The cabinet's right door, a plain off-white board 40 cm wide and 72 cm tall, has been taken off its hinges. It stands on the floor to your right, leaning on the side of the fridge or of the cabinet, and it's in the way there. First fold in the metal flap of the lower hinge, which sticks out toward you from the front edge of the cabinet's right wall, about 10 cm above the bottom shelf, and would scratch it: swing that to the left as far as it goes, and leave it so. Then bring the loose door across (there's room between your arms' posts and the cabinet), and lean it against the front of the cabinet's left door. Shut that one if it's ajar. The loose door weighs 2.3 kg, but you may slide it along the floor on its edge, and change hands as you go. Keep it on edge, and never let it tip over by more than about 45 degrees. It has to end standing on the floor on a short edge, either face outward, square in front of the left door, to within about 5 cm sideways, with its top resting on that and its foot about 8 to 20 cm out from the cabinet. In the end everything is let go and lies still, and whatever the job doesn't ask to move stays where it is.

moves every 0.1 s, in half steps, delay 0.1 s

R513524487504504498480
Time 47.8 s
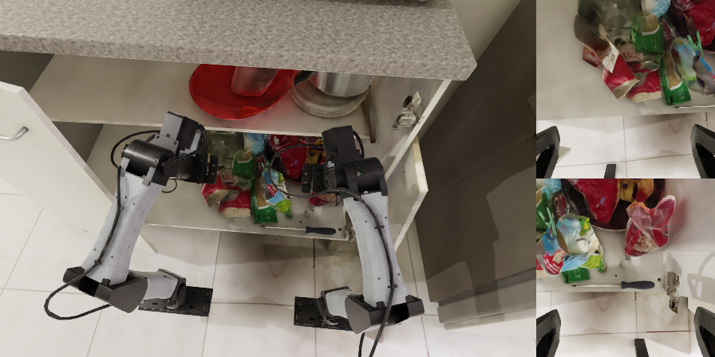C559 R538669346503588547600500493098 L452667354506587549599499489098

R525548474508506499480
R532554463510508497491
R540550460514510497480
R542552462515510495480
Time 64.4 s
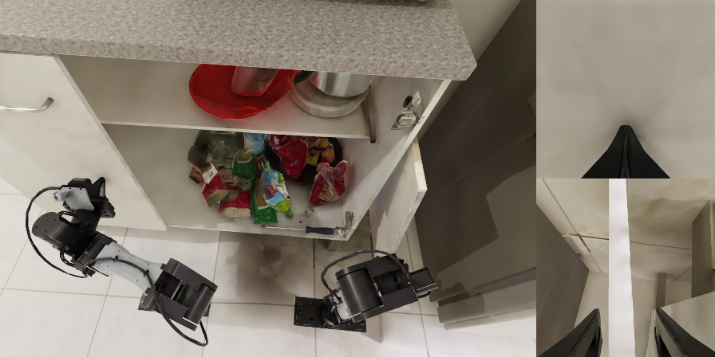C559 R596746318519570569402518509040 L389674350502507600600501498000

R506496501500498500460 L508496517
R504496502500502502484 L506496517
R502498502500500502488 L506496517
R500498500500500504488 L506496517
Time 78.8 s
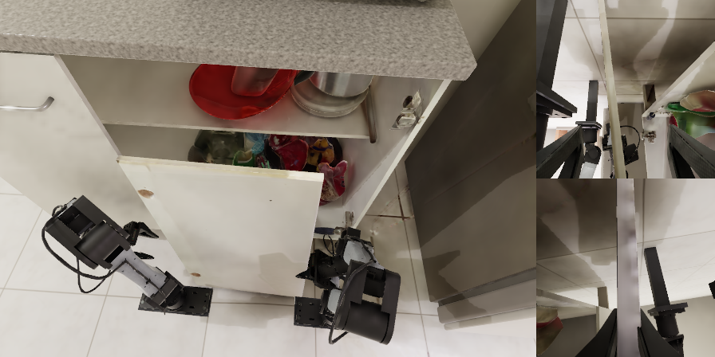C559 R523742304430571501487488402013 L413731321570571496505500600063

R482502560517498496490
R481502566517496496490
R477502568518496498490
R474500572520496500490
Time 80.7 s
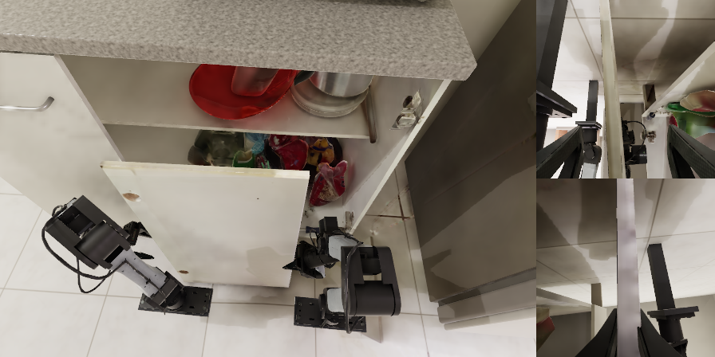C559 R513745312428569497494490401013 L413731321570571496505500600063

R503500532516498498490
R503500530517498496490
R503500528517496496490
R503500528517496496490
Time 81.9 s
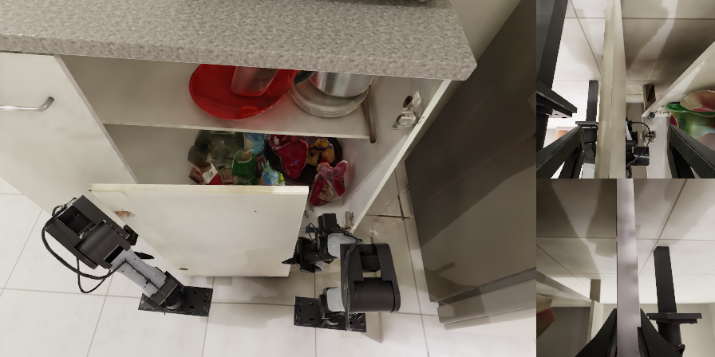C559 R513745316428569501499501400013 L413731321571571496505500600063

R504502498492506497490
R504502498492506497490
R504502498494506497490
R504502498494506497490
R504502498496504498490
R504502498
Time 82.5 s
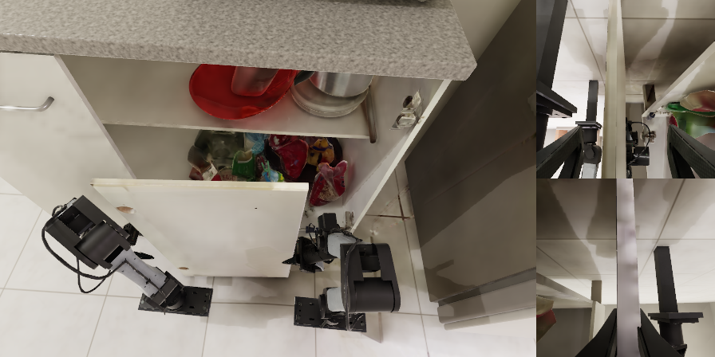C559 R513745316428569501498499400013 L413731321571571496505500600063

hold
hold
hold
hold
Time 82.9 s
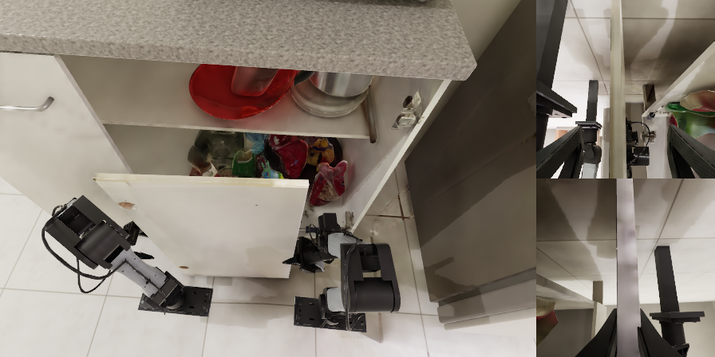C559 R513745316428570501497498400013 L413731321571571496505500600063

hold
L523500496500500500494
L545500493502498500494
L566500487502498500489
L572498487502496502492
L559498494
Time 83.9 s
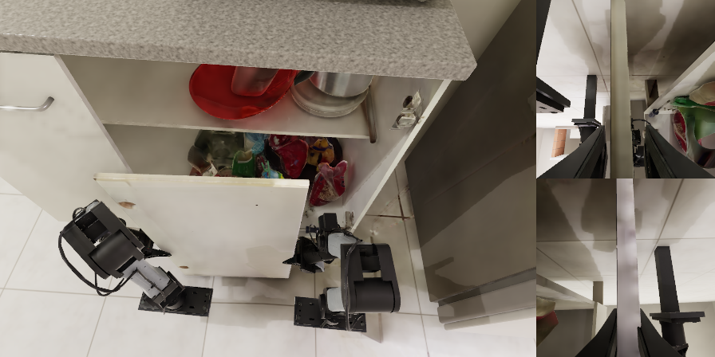C559 R513745316428570501496498400013 L425730319571570497505500600021

L508502499502498502487
L508502499502500502488
L508502499504500502488
R498500498500500502523 L506502499
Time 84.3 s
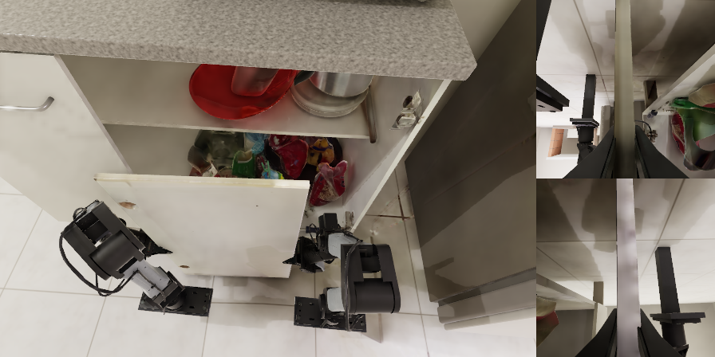C559 R513745316429570502496499400013 L426730319571571497503501600012

R496502498498500502523 L506502499
R496502496496500502517
R495504491494500503500
R495504491494498503500
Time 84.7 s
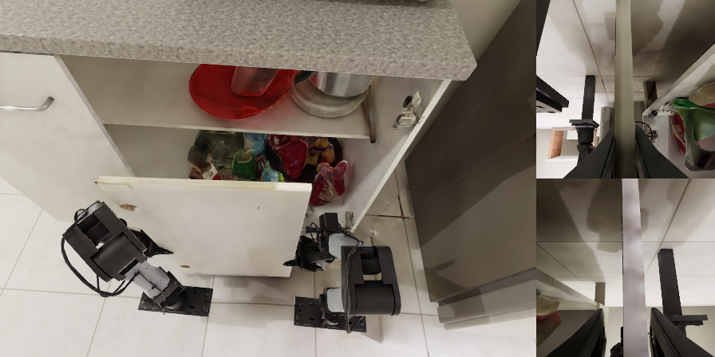C559 R514745317429571503496501400034 L426730319570571498503500600012

R495502491
R495502493496498502525 L496490502
R494498495500498502525 L490480503498498498490
R496498498500500502511 L477468512502498500490
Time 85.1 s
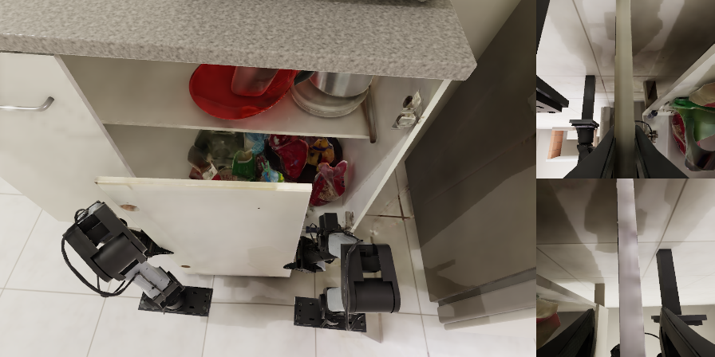C559 R514746317429571502496499400054 L427730319570571498503500600012

R496498498 L466454519504498502490
R496498498 L449452523
L439456524504500500490
L431466523
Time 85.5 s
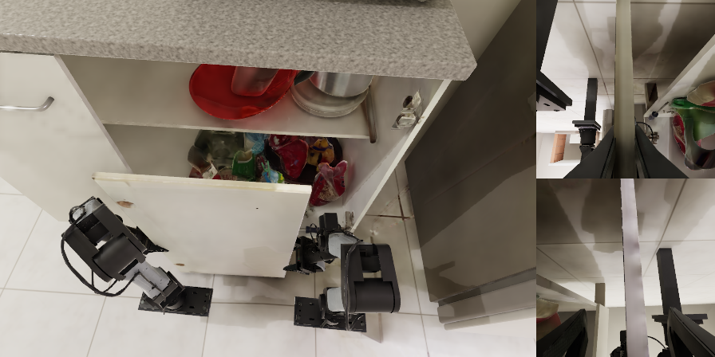C559 R514746317429571502495498400059 L422728320568573496505500600012

L429470523
R498490500526480503500 L429472521504496496490
R498480500554464504500 L430470519504496496490
R496474500576450502500 L430470517505496494490
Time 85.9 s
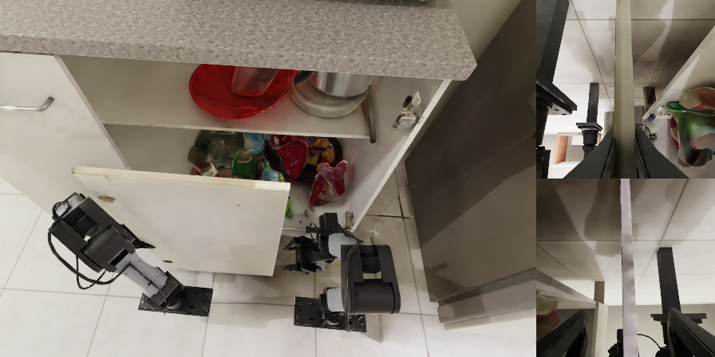C559 R513744317428570504499504400059 L412727322567574496506500600012

R496474498584444503500 L430472517505496494490
R496474498586440501500 L432484513503496492490
R496474498588440501500 L435494509503496492490
R496472500593440500500 L439510506501496492490
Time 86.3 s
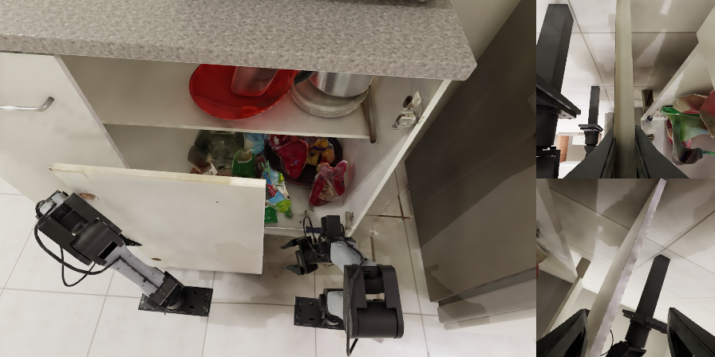C559 R512740317425565511524543413059 L401728324568573496506500600012

R496472498595440500500 L443520504500498496490
R494472499597442500500 L455510503500498498490
R494472499597442500500 L466508502502498498490
R492470497597444500500 L472508501
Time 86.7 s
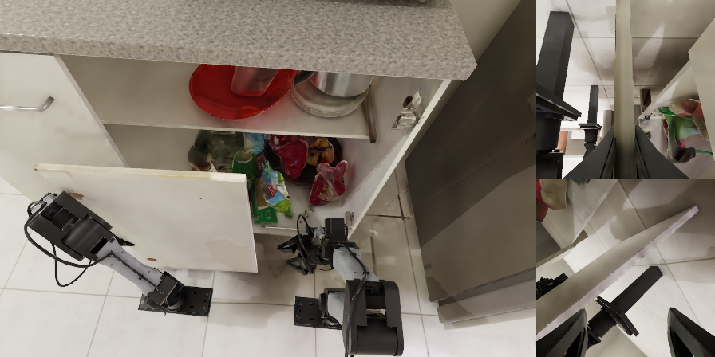C559 R511735318420557517544575451059 L396730325570571496505501600012

R490468499599444500500 L476508500
R488468499600446500500 L478508498
R486468501600446502500 L478508498
R486468501600448502500 L478508498
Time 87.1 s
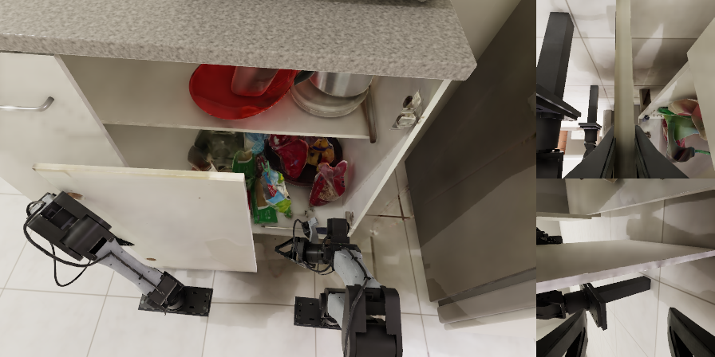C559 R510730318414548519549587504059 L395730325570571496505501600012

R484466500602448503500 L478508498
R482466502602450503500 L482508498
R479464504604452503500 L490508499
R475464505604452505500 L492508499
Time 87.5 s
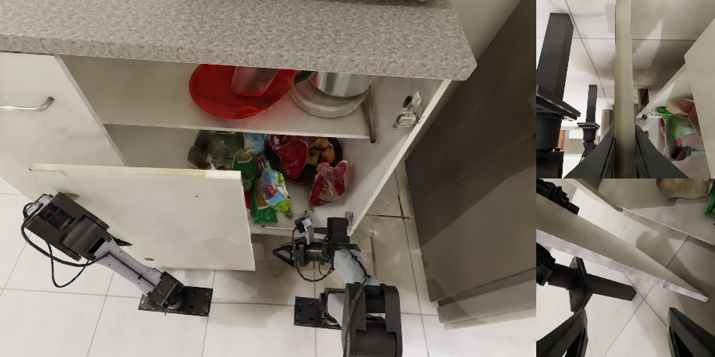C559 R507726319410539518543576549059 L393730325571571497503501600012

R470464503602452507500 L492508499
R465462504600452508500 L494506497
R461460506599454512500 L496506498
R453466507585460513500 L496506498
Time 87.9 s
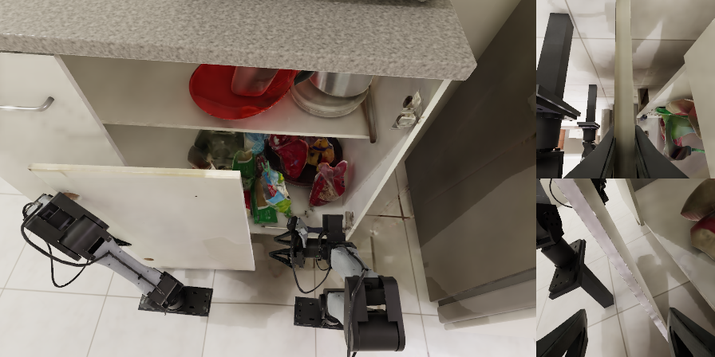C559 R502722320405527512521534592059 L393730325571570497503501600012

R447474505565466513500 L496506498
R444490494527482509500 L496506498
R445506486494494503500 L496506498
R467520485470504497500 L496506498
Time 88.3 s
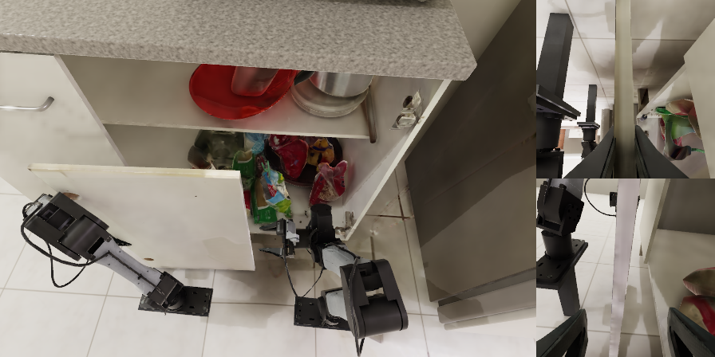C559 R493715322401516503501488599059 L393730325571570497503501600012

R490526497467510493500 L496506498
R501522506479512494500 L498506498
R502518504486508495500 L498506498
R502518502490506495500 L498506498
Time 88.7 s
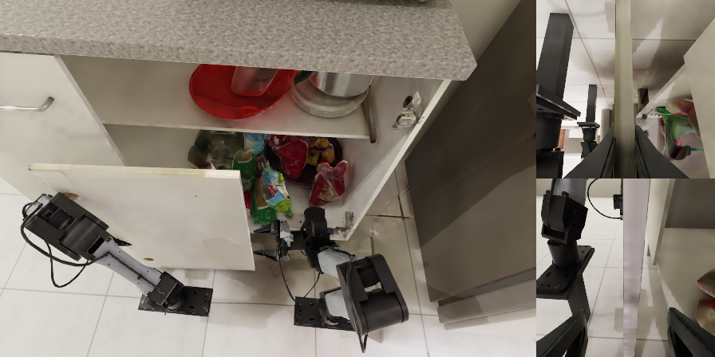C559 R490715321401516502501498600059 L393730325571570497503501600012

R502518502492506495500 L498506498
R502516500494504495500 L498506498
R502510500 L498506498
R500504500 L498506498
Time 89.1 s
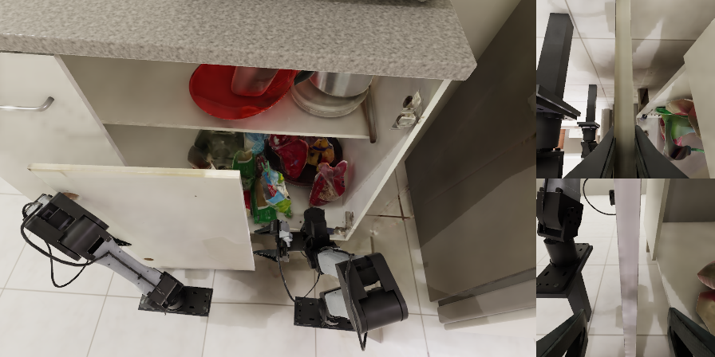C559 R490717321402518503504501600059 L393730325571570497503501600012

L498506498
L498506498
L498506498
L498506498
R476500503500500500490 L498506498
R453500505500500500490 L498506498
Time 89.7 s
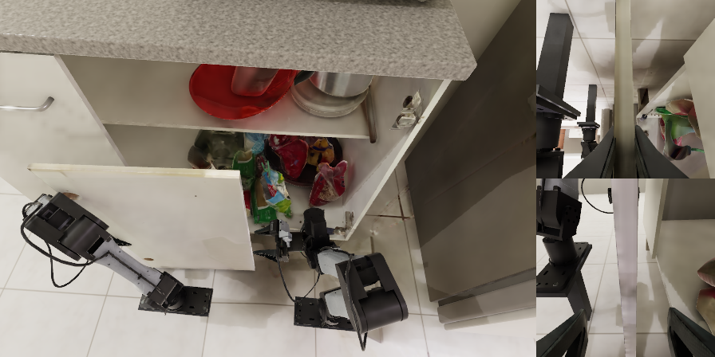C559 R489717321402518503504501600057 L393730325571570497503501600012

R437502508494502499495 L498506498
R434504511490506499500 L498506498
R446502517490510499500 L498506498
R457496526492512499500 L498506498
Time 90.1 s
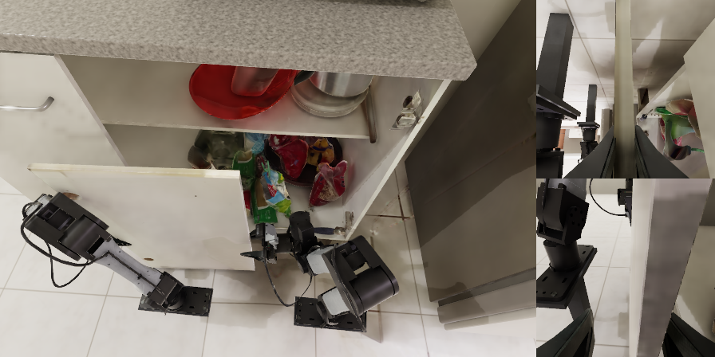C559 R479719319402518499499499600050 L393730325571570497503501600012

R473488529498510500460 L498506498
R483482528502508502460 L498506498
R490480517502502504471 L498504498
R491480505501498506487 L500504498
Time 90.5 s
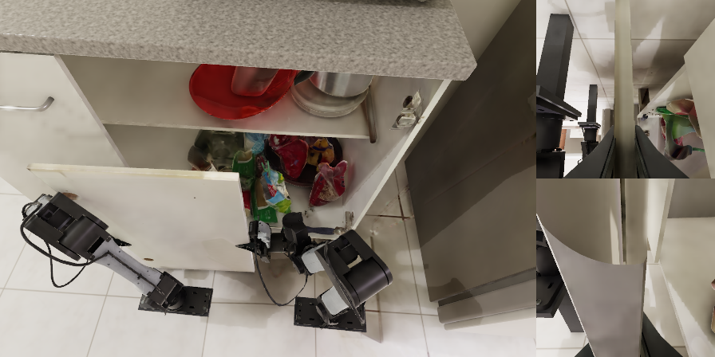C559 R476720322402521505505502600013 L393730325571570497504500600012

R491480505501498506488 L500504498
R491482505502498504488 L500504498
R491482505 L500504498498500500528
R491482505 L500504498498500500528
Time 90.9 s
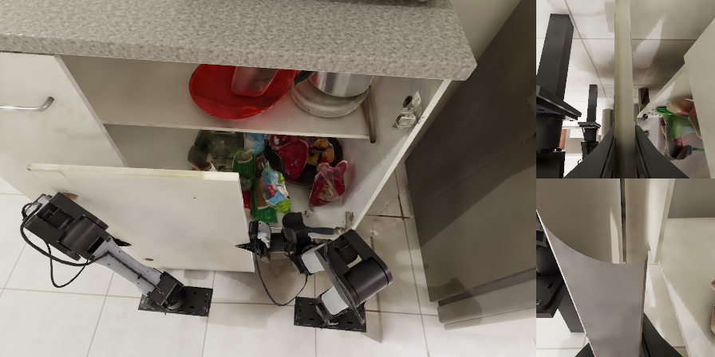C559 R476720322402521505505501600013 L392731325571571497504500600015

R491482505 L502500498498500498520
R493482505 L506490497
R496484504504496504490 L506488499
R496484502506496505490 L504488498
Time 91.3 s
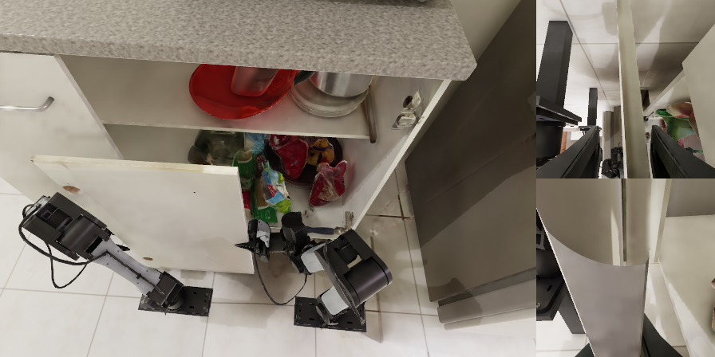C559 R476720322402521506507504600013 L392733325571570498505499600038

R496484500508494505490 L464510500496498500506
R496484498510494505490 L421530502498498502506
R496484498508494505490 L404544472498486504500
R496486498508494505490 L418544435498474502500
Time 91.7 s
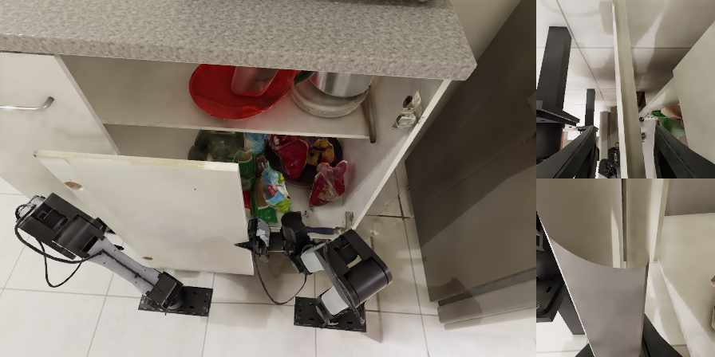C559 R476720323403522506507505600013 L385734326571570500501498600043

R496486498508494505490 L437526411498466502500
R496486498508494505490 L447518406498462504500
R492484503506496503490 L461512408498462502500
R485482507506500503490 L473508407498462500500
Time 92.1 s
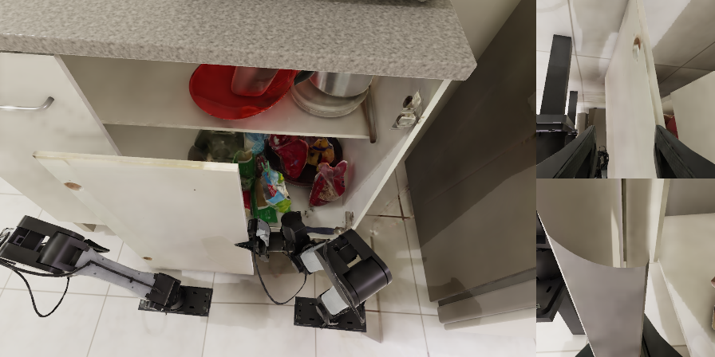C559 R476720323402521505507505600013 L374738313569570517478498597043

R467468509508500505490 L484504404498462500500
R451454511511502507490 L492502405498462498500
R430438515513502509490 L496498405496462498500
R416428515515502514490 L498494405496462500500
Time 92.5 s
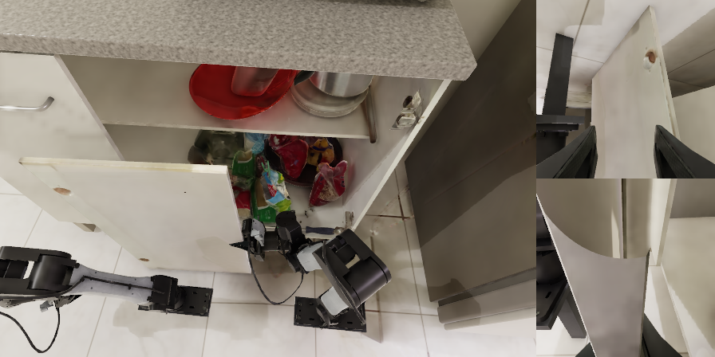C559 R471718322402522504505503600013 L370738297563570535453498588043

R410428519512504515490 L502490406496462500500
R408432519510508515490 L504486406496460500500
R405436520509510515490 L504488438496474500500
R401442522507514515490 L501490470496490502500
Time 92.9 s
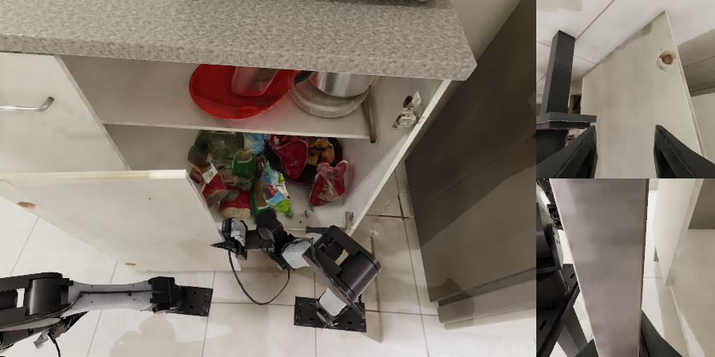C559 R457715320402521500500500600013 L369737281553569549433499574043

R399446526505514515490 L499492492
R399448528503516512490 L496492498
R398448530503518512490 L496492498
R398446530503520512490 L496492498496504504500
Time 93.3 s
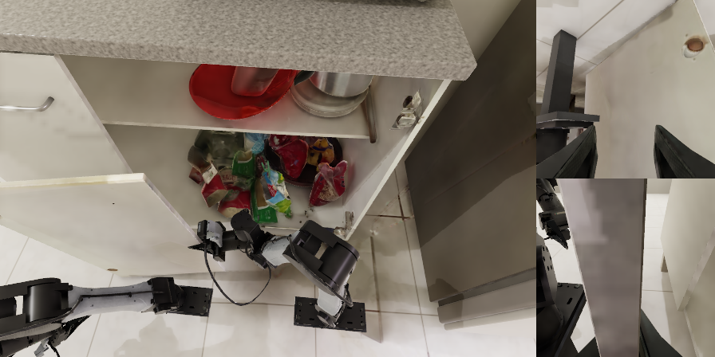C559 R441713318402520496496500600013 L370737278552569551430500571043

R398446530503520514490 L496494498
R398444530503520514490 L496494498
R400444532503522514490 L496494498
R400440532503524514490 L498494498
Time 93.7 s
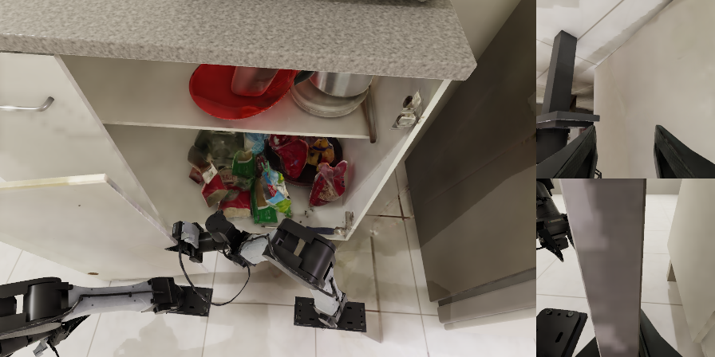C559 R425713317402519494494500600013 L369737279552569550431499572043

R404438532502524516490
R408436535502526516490
R416434536500526518490
R422430538500528520490
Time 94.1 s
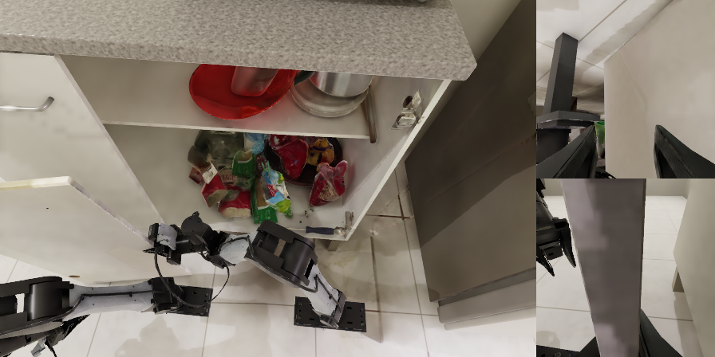C559 R410713315402519493493501600013 L369736278551570549431499572043

R436436538500528520490
R446440539500528520490
R468466541499530512490
R482494542497530506490
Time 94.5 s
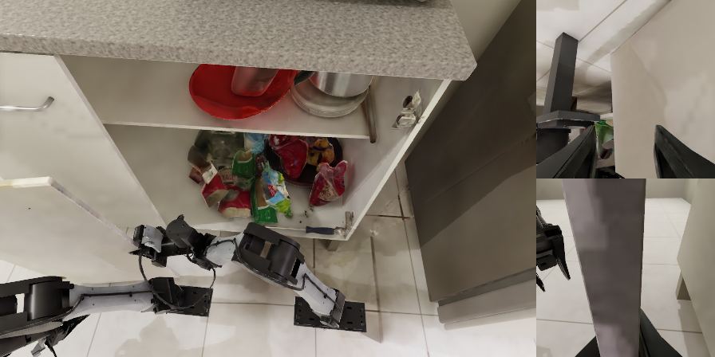C559 R400715314402517494495502600013 L369736278551570549431499572043

R498520540496530500490
R504546539493530491490
R508544541491528491490
R512544543491530491490
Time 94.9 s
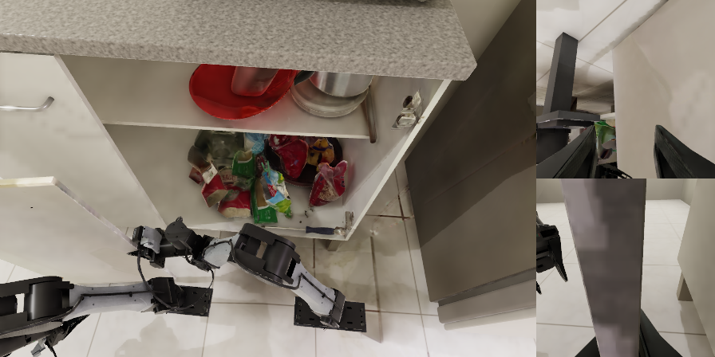C559 R399716314401516495495503600013 L369736278551570549431499572043

R511540545489528491490
R511540549487524489490
R509534553487522489490
R507528553489516491490
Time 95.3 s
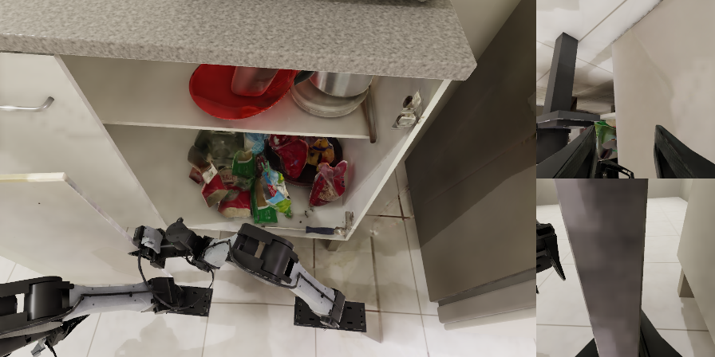C559 R399718315401516496497506600013 L369736278551570549431499572043

R505522553489514493490
R504516555490512495490
R506514559488516495490
R507510565486518497490
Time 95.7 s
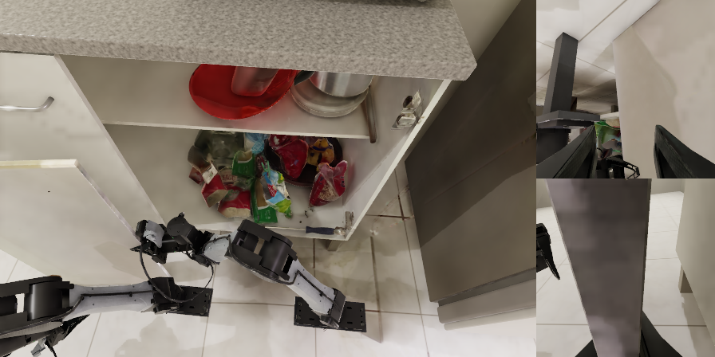C559 R399720319402517495497512599013 L369736278551570549431499572044

R509512565486524495490
R511512566488526495490
R510510557492524495490
R509506547500522496490
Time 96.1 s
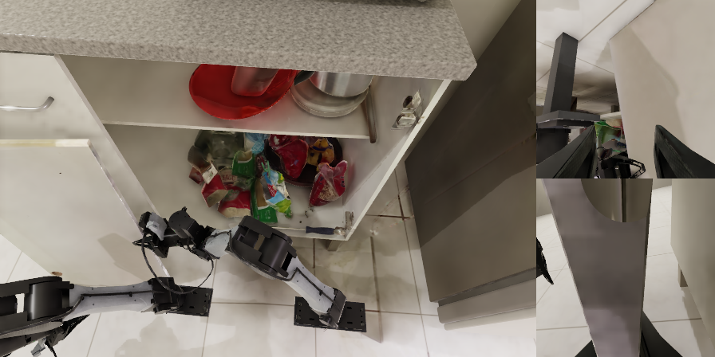C559 R400721324402518496500522598013 L369736278551570549431499572044

R506502539506520497490
R504500537512518497490
R506500537512518497490
R506500537512518497490
R504500535512518497490
R503500532512518497490
R503500530512516497490
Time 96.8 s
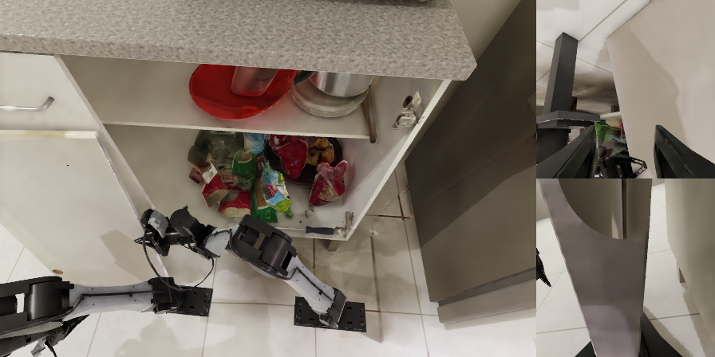C559 R400722325402518497501525597013 L369736278551570549431499572044

R503500528512516497490
R505500529510516497490
R505500529510516499490
R505500527510516499490
R505500527510516497490
R505500527510514499490
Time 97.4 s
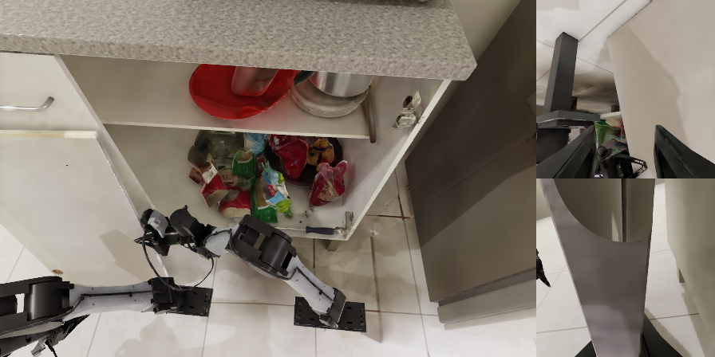C559 R400722325402519497502525597013 L369736278551570549431499572044

R505500527508514499490
R505500525506512499490
R506500523506512499490
R506500521504510498490
